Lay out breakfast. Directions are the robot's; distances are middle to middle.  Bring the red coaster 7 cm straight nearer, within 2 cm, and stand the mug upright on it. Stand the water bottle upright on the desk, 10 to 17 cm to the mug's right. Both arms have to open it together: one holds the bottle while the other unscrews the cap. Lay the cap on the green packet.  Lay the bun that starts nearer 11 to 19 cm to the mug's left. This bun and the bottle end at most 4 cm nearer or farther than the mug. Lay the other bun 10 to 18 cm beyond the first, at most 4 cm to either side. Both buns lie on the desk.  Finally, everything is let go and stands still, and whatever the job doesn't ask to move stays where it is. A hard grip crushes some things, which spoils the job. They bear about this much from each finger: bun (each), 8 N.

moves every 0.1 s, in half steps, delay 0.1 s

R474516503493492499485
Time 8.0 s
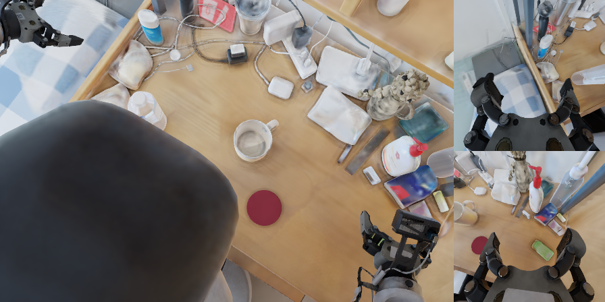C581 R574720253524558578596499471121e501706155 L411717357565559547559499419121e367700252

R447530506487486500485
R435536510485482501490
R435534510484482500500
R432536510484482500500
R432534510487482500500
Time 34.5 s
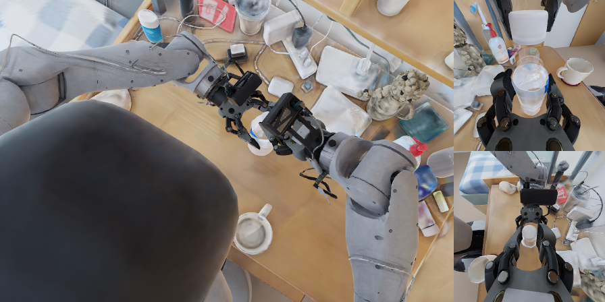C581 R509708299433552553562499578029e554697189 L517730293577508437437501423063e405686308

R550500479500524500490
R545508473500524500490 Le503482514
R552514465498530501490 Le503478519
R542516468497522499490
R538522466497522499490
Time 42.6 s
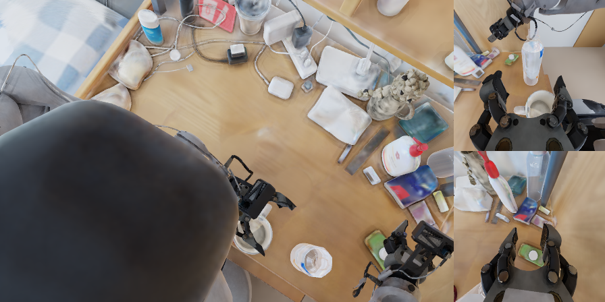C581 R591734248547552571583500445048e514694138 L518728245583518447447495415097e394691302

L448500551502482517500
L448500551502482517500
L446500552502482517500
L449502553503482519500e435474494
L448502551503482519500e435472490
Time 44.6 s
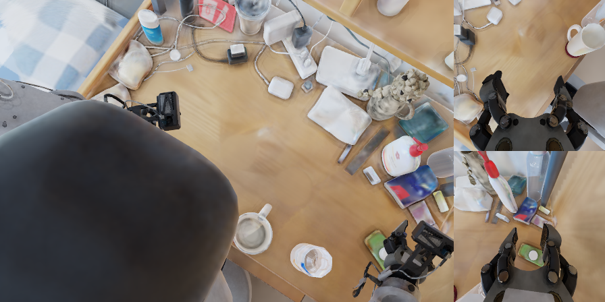C581 R591734248547552571583500445048e514694138 L467731293571570505515492402097e350654299

L436516537503482519500
L439514538502484517500
L439514538503482519500
L437514539503480519500
L441514534502484517500
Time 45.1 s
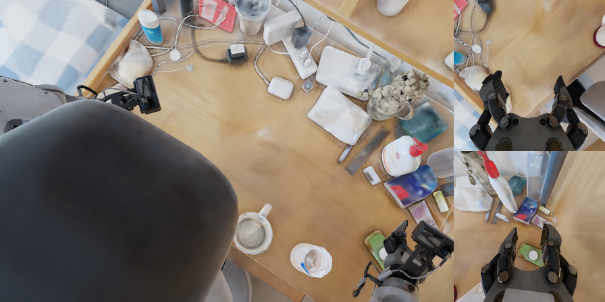C581 R591734248547552571583500445048e514694138 L452735302557580517532498405097e347645297

L438514536502490512500
L437514539502494508500
L430518543502494508500
L454514525500496504500
L456516524
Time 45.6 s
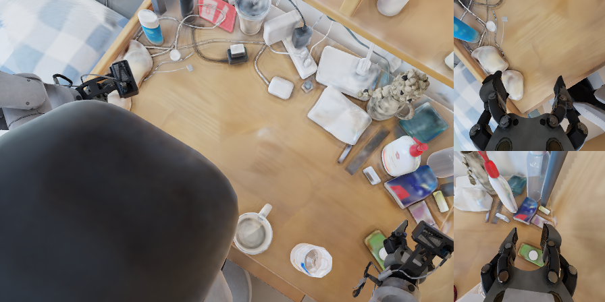C581 R591734248547552571583500445048e514694138 L438739311549584523540501408097e345635294

L447520529
L434524538
L453516526
L469522515
L478530510
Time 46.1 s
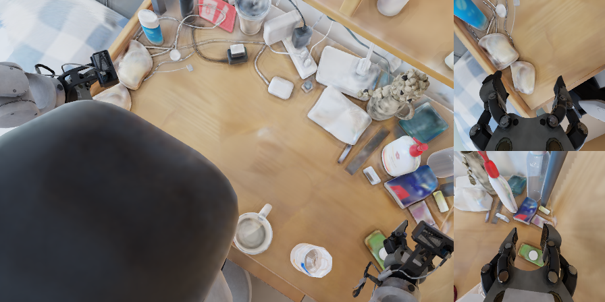C581 R591734248547552571583500445048e514694138 L427743317549584523540501408097e344630293

L481532506
L487526505
L490520503
L490516503
L491514500
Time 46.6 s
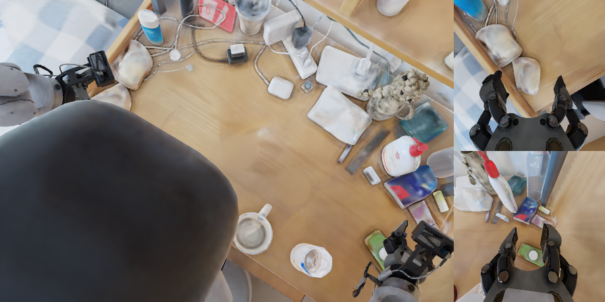C581 R591734248547552571583500445048e514694138 L424749319549584523540502408097e344633294

L492514502
L494512501
L494512501
L493512499
L495508498
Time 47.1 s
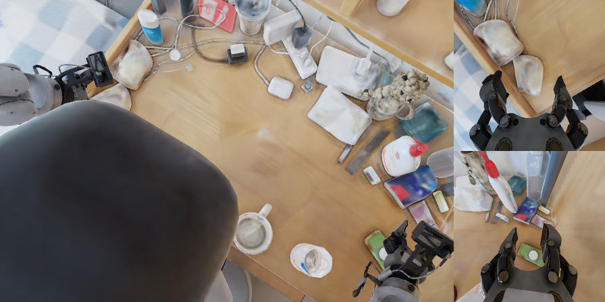C581 R591734248547552571583500445048e514694138 L423751320549584523540502408097e344635294

L497504499
hold
hold
L503504501499496503500
L505506502497490506500
L511504503495488507500
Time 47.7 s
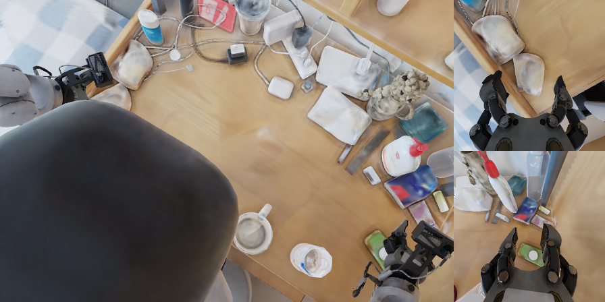C581 R591734248547552571583500445048e514694138 L422753320547585523542502409097e344636294

L512500505497492504500
L510500506497492504500
L510504506496488505500
L513502507496488505500
L511500503497492504500
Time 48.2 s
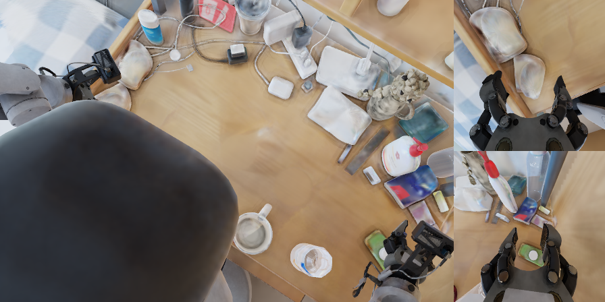C581 R591734248547552571583500445048e514694138 L424754321539589524551501414097e345640295

L510500506497492504500
L510504506496490505500
L513504507496488505500
L510502506499492503500
L510502506497492504500
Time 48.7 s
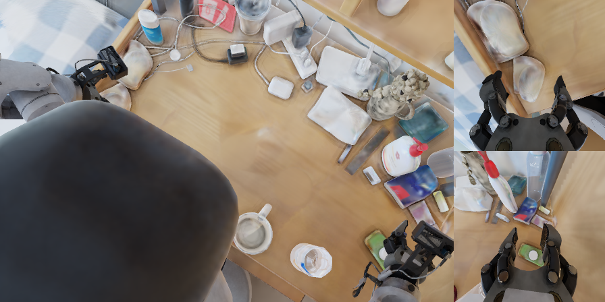C581 R591734248547552571583500445048e514694138 L426756322533591525559500419097e346645297

L508504507497488506500
L512504509497486506500
L509502504497492504500
L510502506497492504500
L507504508496488505500
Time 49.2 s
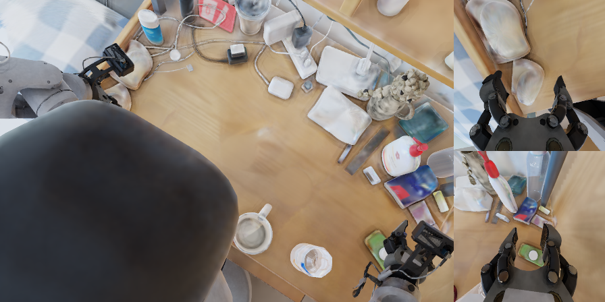C581 R591734248547552571583500445048e514694138 L427757323526593525566501425097e348649298

L511504508496488505500
L506502506497492504500
L509504504499494503500
L506508506499494503500
L510508506497494504500
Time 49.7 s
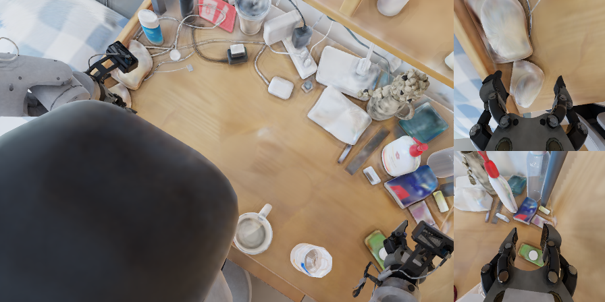C581 R591734248547552571583500445049e514694138 L429759323521595524572502430097e350654299

L503504505499494503500
L506504506
L502508504
L504512503
L503508501
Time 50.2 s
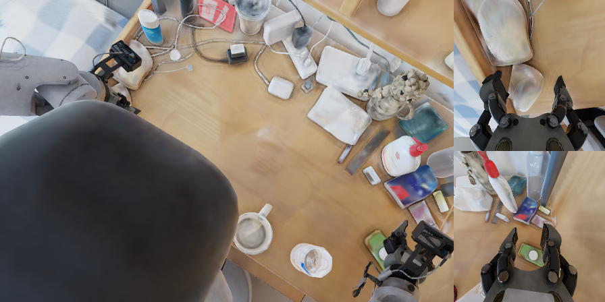C581 R591734248547552571583500445049e514694138 L429761324519595524574502432097e351656300

L500508500
L497510499
L499514498
L499510498
L499508498
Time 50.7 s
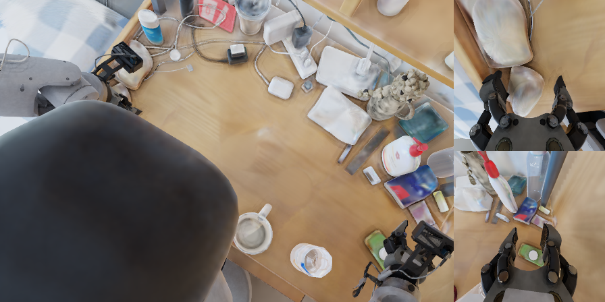C581 R591734248547552571583500445049e514694138 L430763324519595524574502432097e352658300

L499512498
L499514498
L499510498
L499504494501504497500
L499500489503506496500
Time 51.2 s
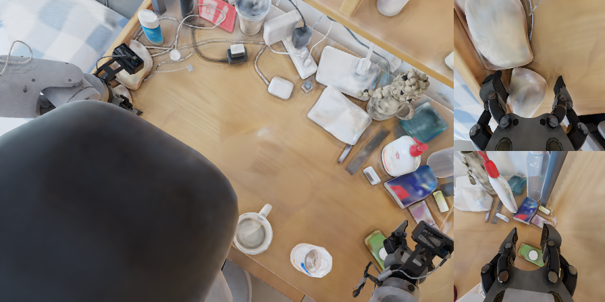C581 R591734248547552571583500445049e514694138 L430765324520595524573502432097e352659300

L495500487505506497500
L496500489505506497500
L495502487503506496500
L496500489503506496500
L495500487505506497500
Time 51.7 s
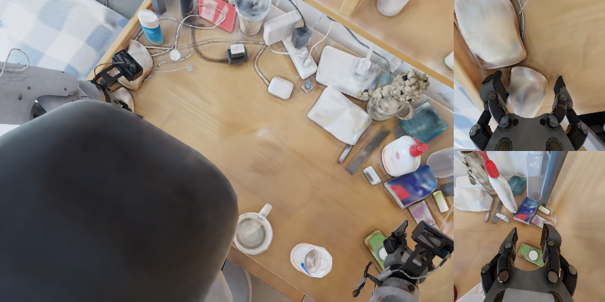C581 R591734248547552571583500445049e514694138 L430765322525593526569502428097e351658299

L496500489505506497500
L495502487503506496500
L496500489503506496500
L495500487504506495500
L496500489503506496500
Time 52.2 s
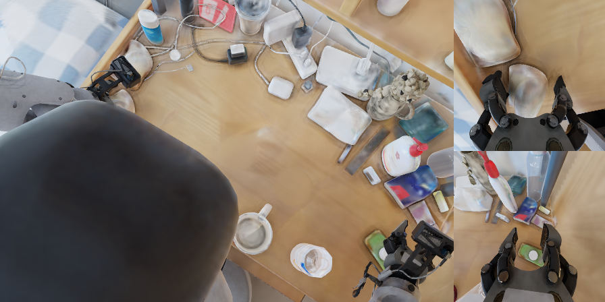C581 R591734248547552571583500445049e514694138 L431764319530591529566502425097e350656298

L495502487504506498500
L496500489505506497500
L494500485504506495500
L494500489503506496500
L496502489503506496500
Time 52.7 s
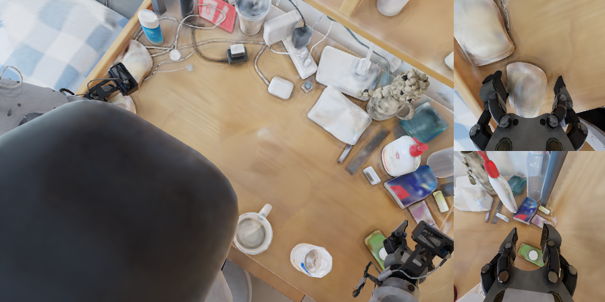C581 R591734248547552571583500445049e514694138 L431764316536588530562502422097e349655297

L498500488504506495500
L494500485504508495500
L496500489503506496500
L494502494
L496500497
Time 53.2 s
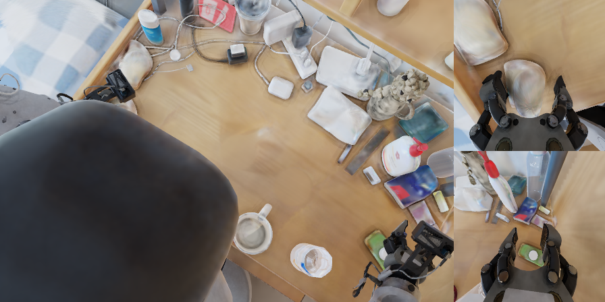C581 R591734248547552571583500445049e514694138 L431764314541586531558502419097e348654296

hold
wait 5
L496500500
L489500501502502499500
L488500500
L486502499500502500500
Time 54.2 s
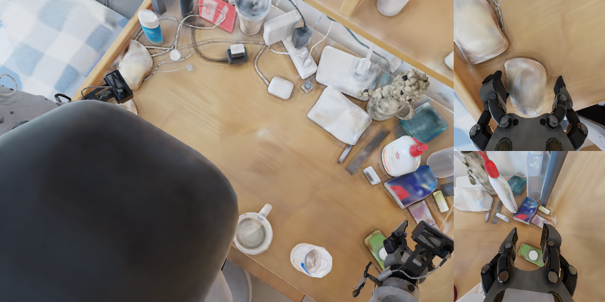C581 R591734248547552571583500445049e514694138 L429764314542585531557502418097e347652296

L487502498501502497500
L488502500
L486504496500502500500
L488502495502504499500
L488504495
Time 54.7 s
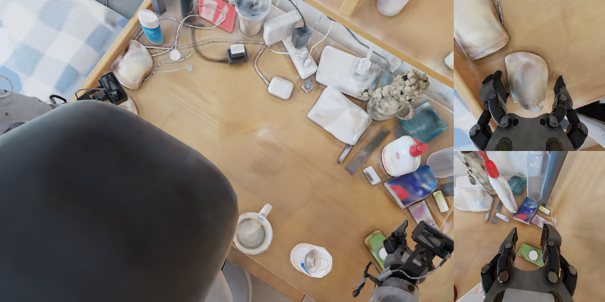C581 R591734248547552571583500445049e514694138 L427764313544585531556501417097e347651295

L494506497
L496508502
L499508503
L500500500
L500500500
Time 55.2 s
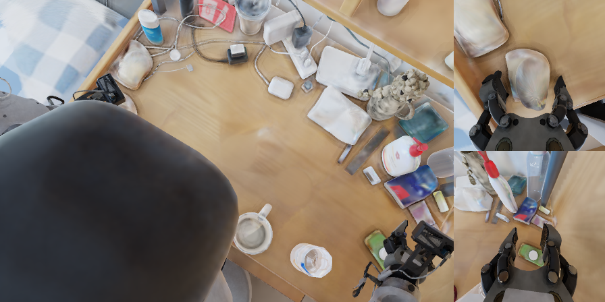C581 R591734248547552571583500445049e514694138 L426765313544584531555502416098e346650295

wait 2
L500496500500500500495
L500492500500500500495
L501494502500500500495
L501498502500500500495
L502498504502500499495
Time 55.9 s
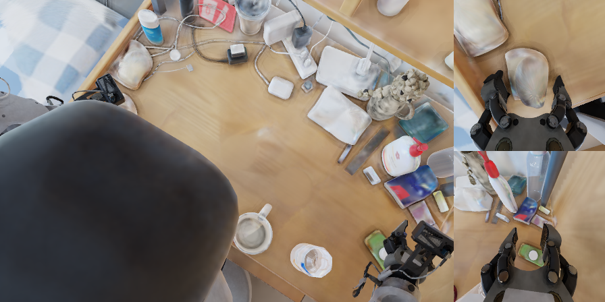C581 R591734248547552571583500445049e514694138 L426764312544584531555502416093e346649295

L502498504502500499495
L500498504500500500495
L501500502500500500495
L499500503500500500495
L501500502500500500495
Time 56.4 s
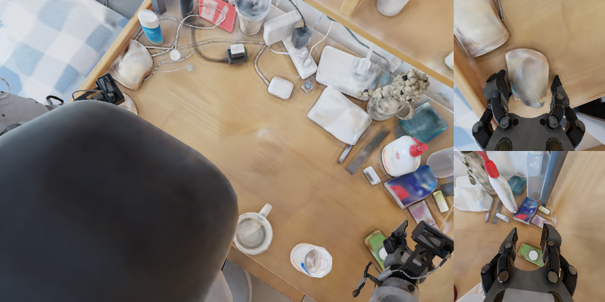C581 R591734248547552571583500445049e514694138 L426764312544584531555502416084e346649295

L501500502500500500495
L501500502500500500495
L500500500500500500495
L500500500500500500495
L500500500500500500495
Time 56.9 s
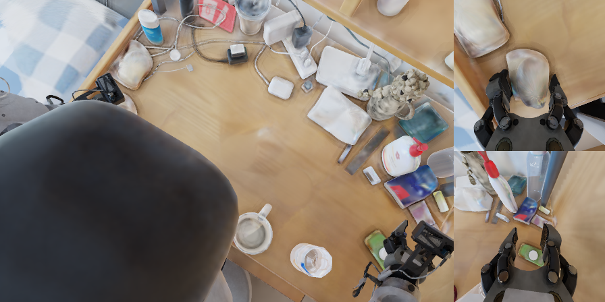C581 R591734248547552571583500445049e514694138 L426764312544584531555502416076e346649295

L500500500500500500495
L500500500500500500495
hold
hold
hold
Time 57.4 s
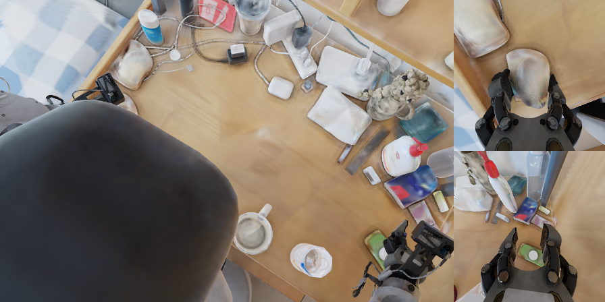C581 R591734248547552571583500445049e514694138 L426764312544584531555502416071e346649295

hold
L500500500500500500495
L500500500500500500495
L503480496500500500495
L505462493500500500508
L523446479500510500500
L539442463500520500500
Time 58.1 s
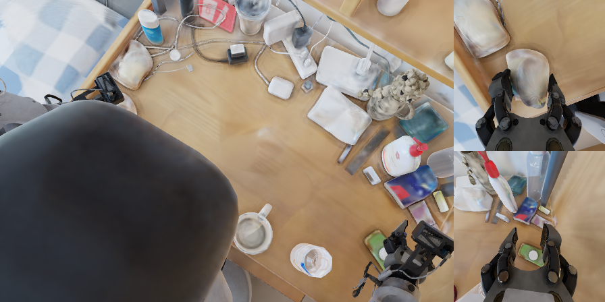C581 R591734248547552571583500445049e514694138 L427759311544585530554502416069e346647295

L555460454501526497500
L558482452501528497500
L550494459499524498500
L553494460499526498500
L556496456502528499500
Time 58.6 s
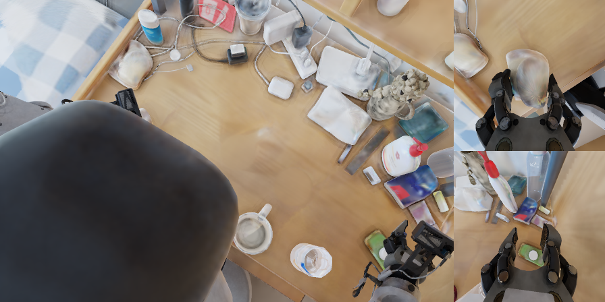C581 R591734248547552571583500445049e514694138 L438753300550585520534502406069e346648296

L553496460501524497500
L554498457499526498500
L556500452500528500500
L550498459499524498500
L550498457499526498500
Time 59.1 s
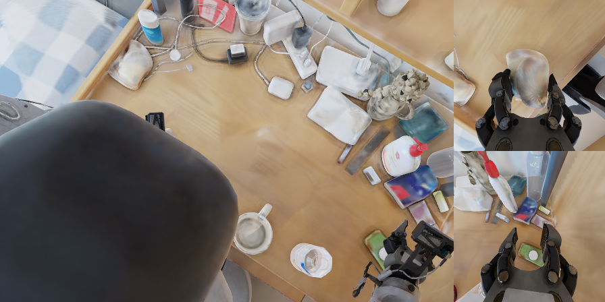C581 R591734248547552571583500445049e514694138 L452753289553584508510503401069e351659297

L553500455500528500500e526558497
L551498456499524498500e525556496
L553498460499524498500
L555500454500528500500
L553498460499524498500
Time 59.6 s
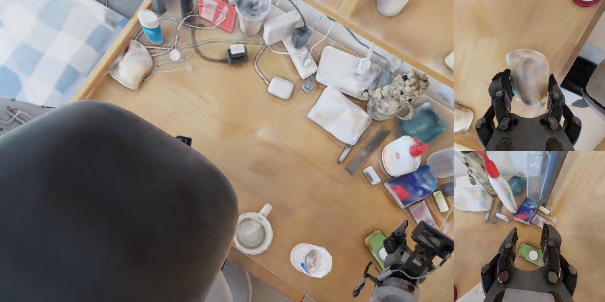C581 R591734248547552571583500445049e514694138 L464753279553585495487502401069e357671298

L550502457499524498500
L550508457500526500500
L548508458499526498500
L533520473499516498500
L519530485500508500500e520530487
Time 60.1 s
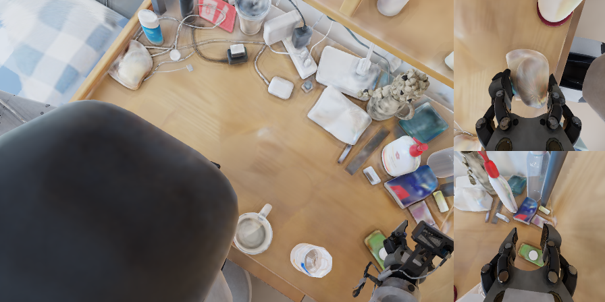C581 R591734248547552571583500445049e514694138 L476754269551584483466502406069e369682299

L511530487500506500500e515524485
L509524488
L507518492500504500500
L503514489
L503510494
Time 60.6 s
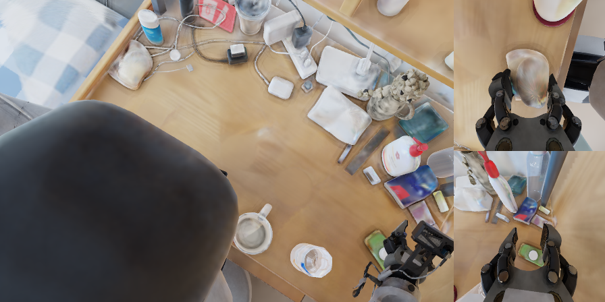C581 R591734248547552571583500445049e514694138 L478760267550584481462502408069e372686297

L502512495
L500512496
L499514494
L499514494
L499510494
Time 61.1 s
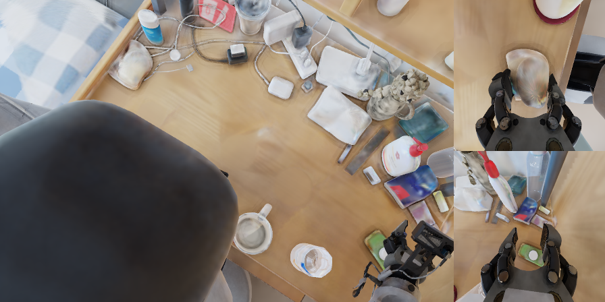C581 R591734248547552571583500445049e514694138 L479763267551584482462503408069e373687297

L499504494498502501525
L499500494500502500525
L500500496500500500517
hold
L500500496
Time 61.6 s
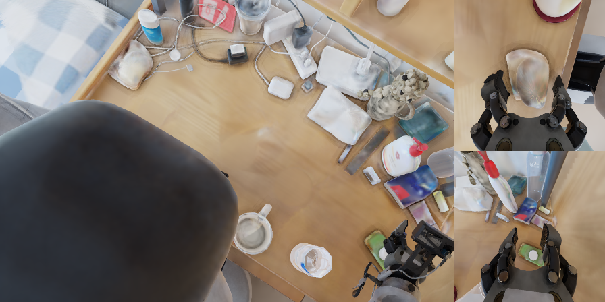C581 R591734248547552571583500445049e514694138 L479764267550584481461503408093e373687297

L500500496
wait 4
L500466500
L500430500
L496414525501486497500
L488418545501472497500
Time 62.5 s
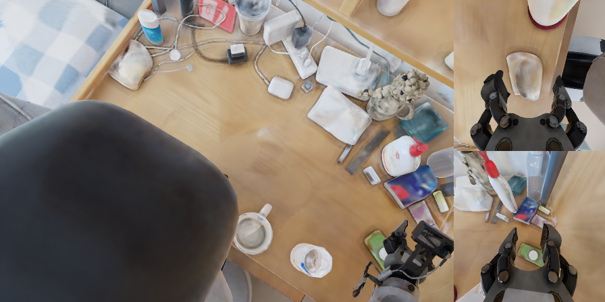C581 R591734248547552571583500445049e514694138 L478755266550584481463501407093e372685298

L479450562502468499500
L476476568502468499500
L476494556503474501500e466480489
L476496556503474501495e469482485
L474498564500470500495
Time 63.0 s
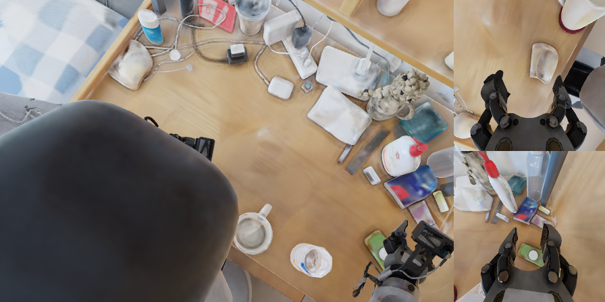C581 R591734248547552571583500445049e514694138 L473746280554584497490502400092e362678298

L477500558500476500495
L477500558502474499495
L473500567502468499495
L474502557501476502495
L477500558501476502495
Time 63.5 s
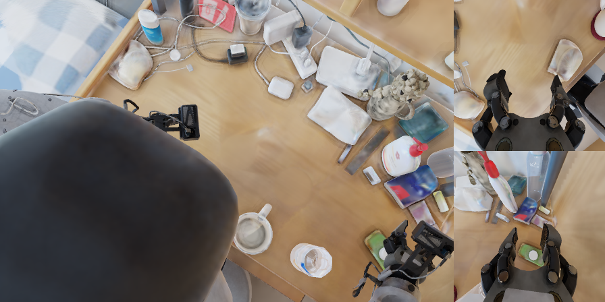C581 R591734248547552571583500445049e514694138 L467746293554584508513502401085e357673296

L474500569502468499495
L475500559503474501495
L474500557501476502495
L473498567500470500495
L476500561503474501495e490496490
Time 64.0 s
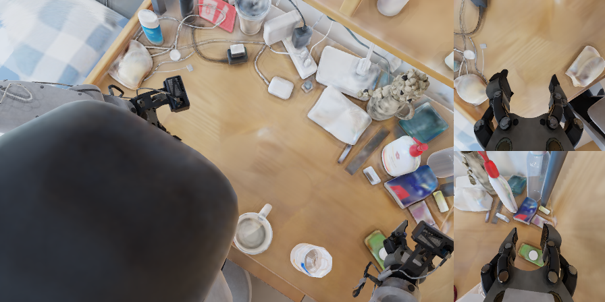C581 R591734248547552571583500445049e514694138 L462746307550584520536501407077e354669296

L477500558503474501495e492500489
L474500564502470499495
L479498557502476499495
L475498559501474502495
L473498567501468502495
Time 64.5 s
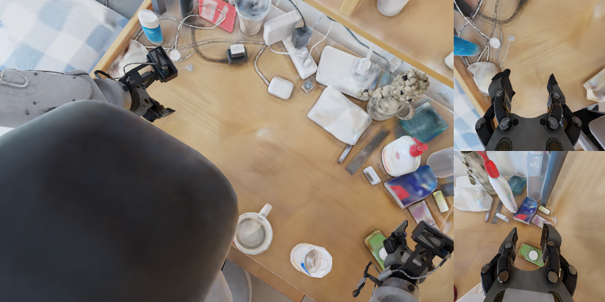C581 R591734248547552571583500445049e514694138 L456746321543584532557502418069e353669294

L477498558502476499495
L480498554502476499495
L473498567502468499495
L479498557502474499495
L480500559502476499495
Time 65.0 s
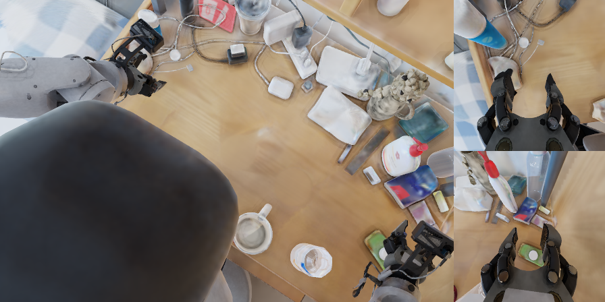C581 R591734248547552571583500445049e514694138 L449746336533585542576502435061e353670294

L477502563500472500495
L478500560502474499495e510528490
L486506546502486499495e507526487
L486516537502494499495
L486518533503498501495
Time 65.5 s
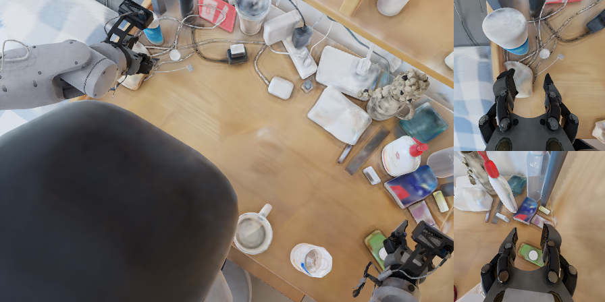C581 R591734248547552571583500445049e514694138 L444748348526584547586502449054e355674293

L488514529500498500495
L492510523500498500495
L494504522502498499495
L496502518502500499495
L496502518502500499495
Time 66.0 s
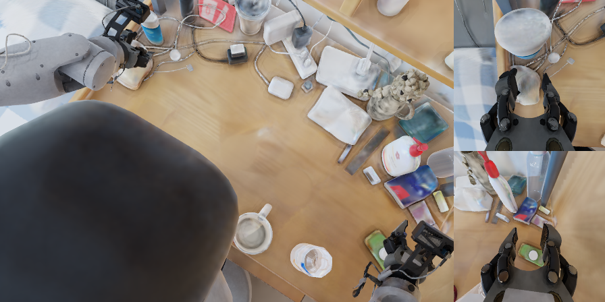C581 R591734248547552571583500445049e514694138 L442752353525585547586502450046e356675293

L498502517502498499495
L497502515502498499495
L497502515
L498500513
L500498509
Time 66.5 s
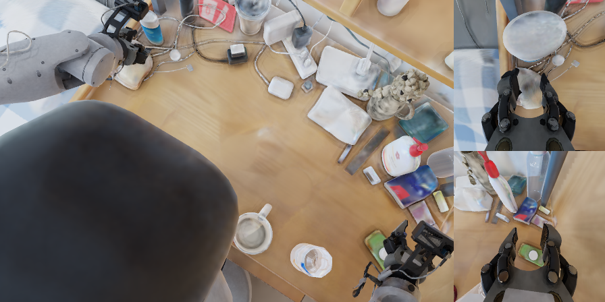C581 R591734248547552571583500445049e514694138 L441754355525585547587502450039e356676293

L501496506
L501496506
L501496506
L501496506
L500496504
L502498504
L501498502
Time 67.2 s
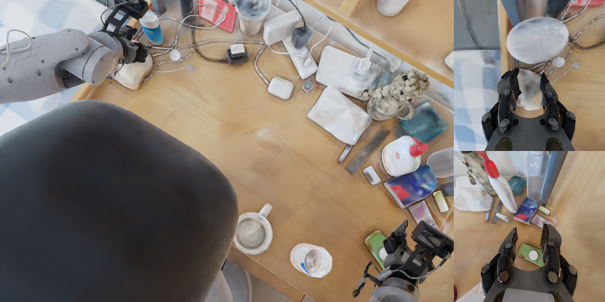C581 R591734248547552571583500445049e514694138 L441753356525584548587502450039e356676293

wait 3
L500504500
L501510502
L501514502
L503510501
L503510501
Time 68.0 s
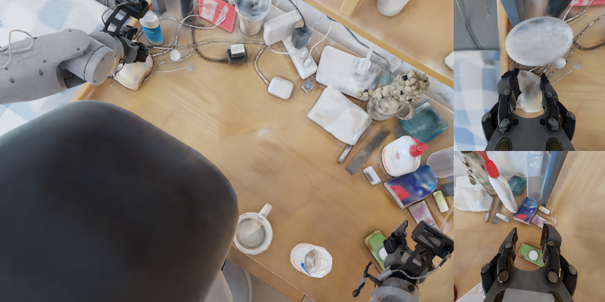C581 R591734248547552571583500445049e514694138 L441755356525584548587502451039e357677293

L501512502
L501514502
L500512500
L500512496
L498514492
